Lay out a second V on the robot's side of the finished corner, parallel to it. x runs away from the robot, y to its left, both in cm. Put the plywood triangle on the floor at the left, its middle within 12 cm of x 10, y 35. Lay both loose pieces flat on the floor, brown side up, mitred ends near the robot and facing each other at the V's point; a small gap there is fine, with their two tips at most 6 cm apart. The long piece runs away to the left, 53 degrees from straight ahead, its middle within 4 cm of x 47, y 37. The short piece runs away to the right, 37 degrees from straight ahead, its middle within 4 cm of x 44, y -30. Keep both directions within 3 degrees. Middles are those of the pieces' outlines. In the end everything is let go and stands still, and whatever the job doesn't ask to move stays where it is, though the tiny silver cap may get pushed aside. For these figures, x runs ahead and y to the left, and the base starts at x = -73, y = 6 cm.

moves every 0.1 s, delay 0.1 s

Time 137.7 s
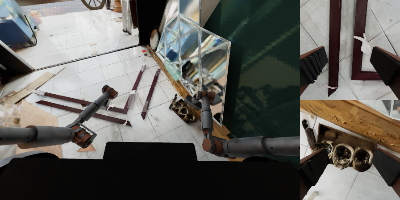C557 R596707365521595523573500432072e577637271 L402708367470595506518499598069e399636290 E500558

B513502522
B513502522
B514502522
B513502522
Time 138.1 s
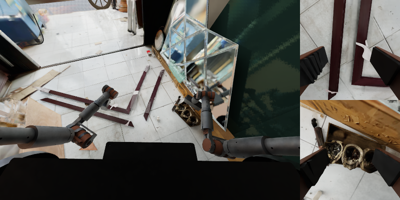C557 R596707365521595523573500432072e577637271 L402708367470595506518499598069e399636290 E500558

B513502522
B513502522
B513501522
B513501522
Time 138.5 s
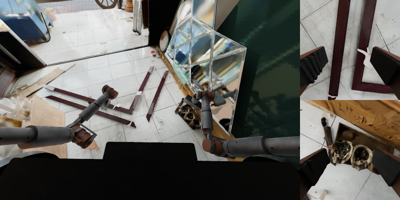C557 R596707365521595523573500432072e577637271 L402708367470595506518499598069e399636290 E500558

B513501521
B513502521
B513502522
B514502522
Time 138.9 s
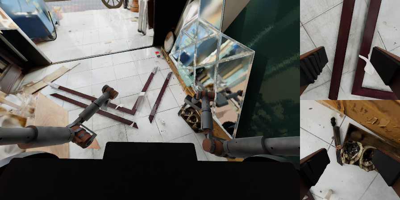C557 R596707365521595523573500432072e577637271 L402708367470595506518499598069e399636290 E500558

B514502522
B513501522
B513501522
B513501522
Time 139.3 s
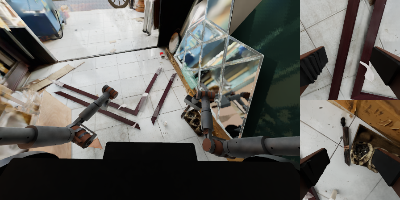C557 R596707365521595523573500432072e577637271 L402708367470595506518499598069e399636290 E500558

B513501522
B513502522
B513502522
B513502522
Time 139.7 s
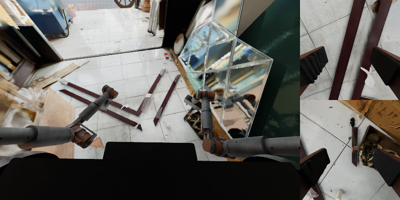C557 R596707365521595523573500432072e577637271 L402708367470595506518499598069e399636290 E500558

B513502522
B513502522
B513502522
B513502522
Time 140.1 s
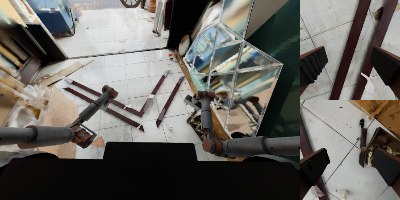C557 R596707365521595523573500432072e577637271 L402708367470595506518499598069e399636290 E500558

B513502521
B513503521
B513503522
B513503522
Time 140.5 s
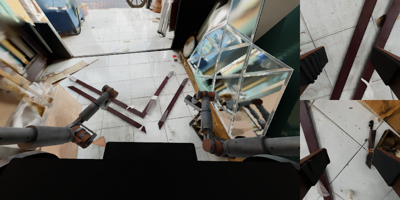C557 R596707365521595523573500432072e577637271 L402708367470595506518499598069e399636290 E500558

B513504522
B512504522
B512504522
B512504522
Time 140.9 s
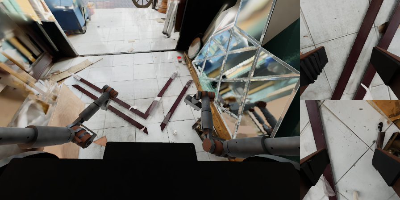C557 R596707365521595523573500432072e577637271 L402708367470595506518499598069e399636290 E500558

B513504522
B513504522
B513505522
B513505522
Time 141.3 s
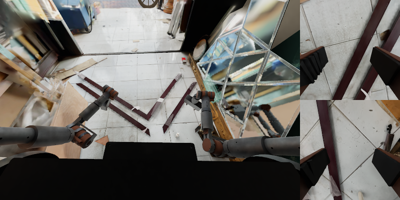C557 R596707365521595523573500432072e577637271 L402708367470595506518499598069e399636290 E500558

B513505522
B513504522
B513504522
B513504522
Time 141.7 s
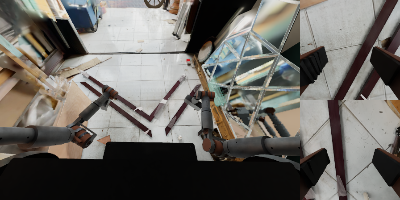C557 R596707365521595523573500432072e577637271 L402708367470595506518499598069e399636290 E500558

B513504522
B513504522
B513504521
B512504521
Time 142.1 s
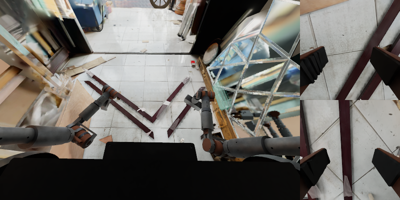C557 R596707365521595523573500432072e577637271 L402708367470595506518499598069e399636290 E500558

B512504521
B512504522
B513504522
B510504516
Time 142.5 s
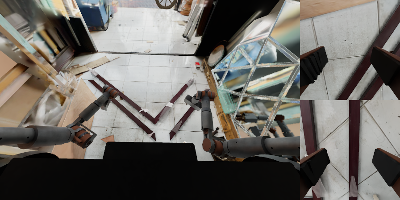C557 R596707365521595523573500432072e577637270 L402708367470595506518499598069e399636290 E500558

B507503511
B504502506
hold
hold
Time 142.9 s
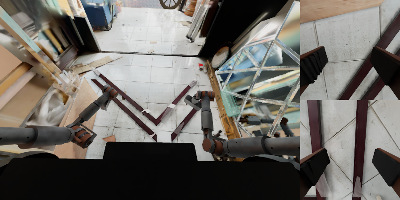C557 R596707365521595523573500432072e577637271 L402708367470595506518499598069e399636290 E500558

hold
hold
R506511499
R512522498500501499500
R523539494500502499500
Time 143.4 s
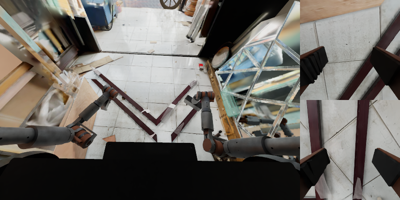C557 R598711365522595523573500432072e580638271 L402708367470595506518499598069e399636290 E500558

R530551492500503500500e534511498
R526554491e533508503
R520550495
R509536497
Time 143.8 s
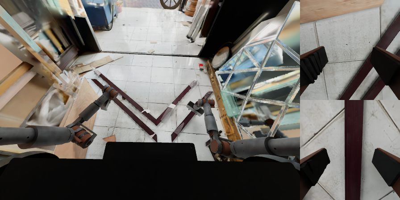C557 R608734361522595522572499430072e589641271 L402708367470595506518499598069e399636290 E500558

R502522499
R500513500
R500509499
R500504500
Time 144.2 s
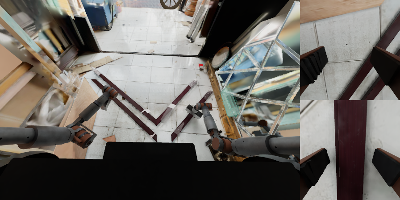C557 R609740361522595522571499430072e591640273 L402708367470595506518499598069e399636290 E500558

hold
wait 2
R500501500
R500502500
R500502500
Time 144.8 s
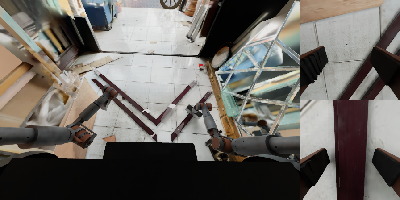C557 R609741361522595522571499430072e591640273 L402708367470595506518499598069e399636290 E500558

R500503500
R500503500
R500502500
R500502500
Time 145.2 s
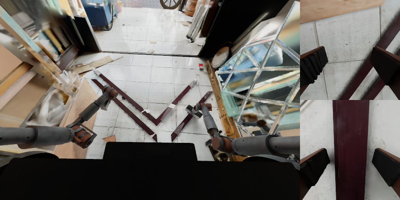C557 R608741361522595522571499430072e591640274 L402708367470595506518499598069e399636290 E500558

R500503500
R500503500
R500502500
R500502500
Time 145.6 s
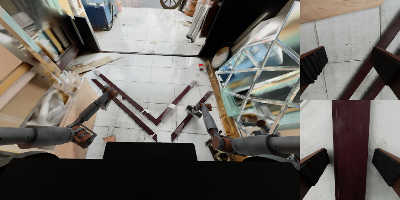C557 R608742361522595522571499430072e591640274 L402708367470595506518499598069e399636290 E500558

R500500500
hold
hold
hold
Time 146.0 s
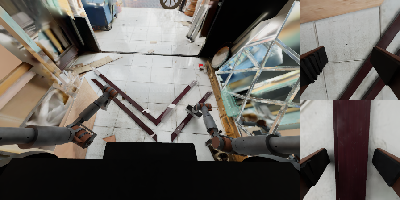C557 R608742361522595522571499430072e591640274 L402708367470595506518499598069e399636290 E500558

hold
R500501500500500500460
R500501500500500500460
R500501500500500500460
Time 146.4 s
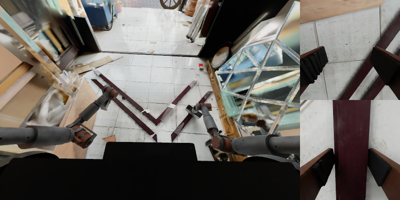C557 R608742361522595522571500430048e591640274 L402708367470595506518499598069e399636290 E500558

R500501500500500500460
R500501500500500500460
R500500500500500500460
R500496500
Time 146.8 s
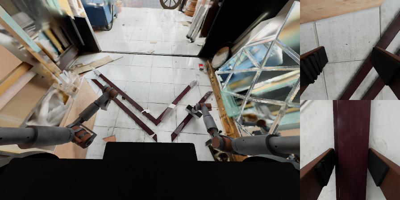C557 R608742361522595522571500430048e591640274 L402708367470595506518499598069e399636290 E500558

R500492500
R500484501
R500479501
R499483500
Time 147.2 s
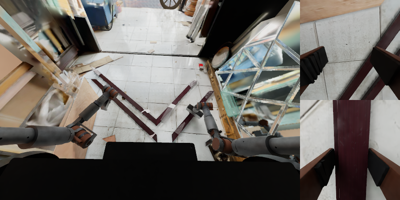C557 R610736361523595522571499430048e591641272 L402708367470595506518499598069e399636290 E500558

R500488500
R500494500
hold
hold
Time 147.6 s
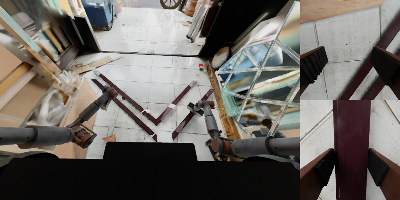C557 R609732362523595522571499430048e590641271 L402708367470595506518499598069e399636290 E500558

hold
hold
hold
hold
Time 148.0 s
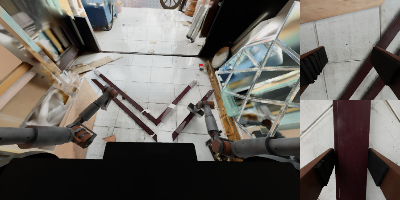C557 R609733361523595521571499430048e590641271 L402708367470595506518499598069e399636290 E500558

hold
R494501500
R488501501
R474500503500499500490
R463500504
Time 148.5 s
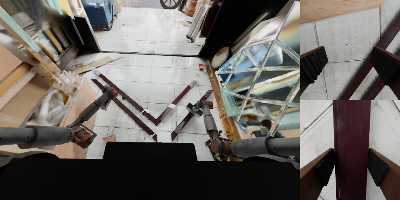C557 R604733361523595522571498430048e587640272 L402708367470595506518499598069e399636290 E500558

R456500504500498500490
R454500505e486493509
R461505505e492493512
R469509504500498500490
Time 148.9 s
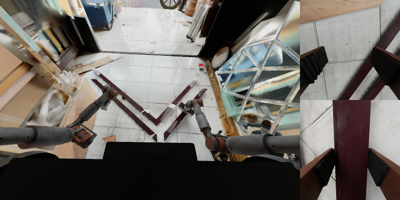C557 R588734363523595522572499431048e581637274 L402708367470595506518499598069e399636290 E500558

R480513503
R489515502
R496513501
R499510501
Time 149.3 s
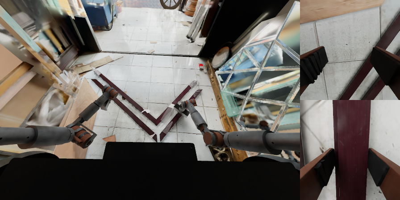C557 R580740363522595522574499432048e580635280 L402708367470595506518499598069e399636290 E500558

R500507501e509501506
R501504501e509501504
R502502501
hold
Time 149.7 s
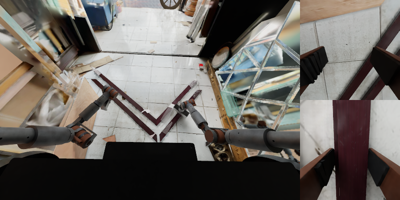C557 R580742364522595522573499432048e582634282 L402708367470595506518499598069e399636290 E500558

hold
hold
R500500500500500500520
R500500500500500500520
R500501500500500500514
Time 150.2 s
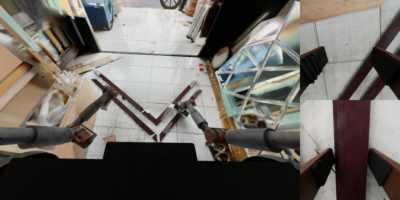C557 R580742364522595522573499432068e582634282 L402708367470595506518499598069e399636290 E500558

hold
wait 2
R500496500
R500493500
R499483499
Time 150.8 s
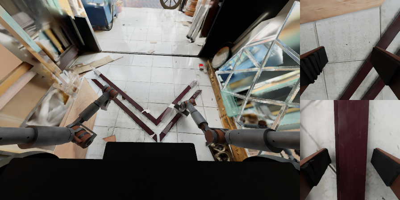C557 R581739365522595523573499432068e581635280 L402708367470595506518499598069e399636290 E500558

R498474497
R495464495
R493456492e503509479
R492455491e505508482
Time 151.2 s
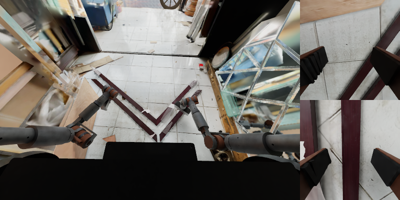C557 R578724363522595522573499432068e580637274 L402708367470595506518499598069e399636290 E500558

R493457492
R494470495
R496482497
R498492498e508503500
